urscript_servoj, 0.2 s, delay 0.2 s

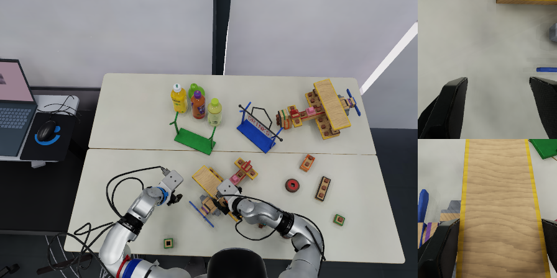R joints -55 -32 48 -16 76 51 -31, 302 27 98, 54 54 -64, 71 -70 1, 63. L joints -52 78 -41 -8 -62 54 -23, 308 185 91, 38 -34 -86, -68 -73 -1, 49. Camera 41 49 1048, 44 2 -90, 2 -100 -2
servoj([-0.9661, -0.5655, 0.8302, -0.2778, 1.3231, 0.8898, -0.5366]) # right
rq_move(58) # right
servoj([-0.9121, 1.3530, -0.7180, -0.1380, -1.0830, 0.9437, -0.3944]) # left
rq_move(104) # left

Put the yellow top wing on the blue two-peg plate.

servoj([-0.9612, -0.5632, 0.8413, -0.2649, 1.3028, 0.8766, -0.5203]) # right
rq_move(104) # right
rq_move(100) # left
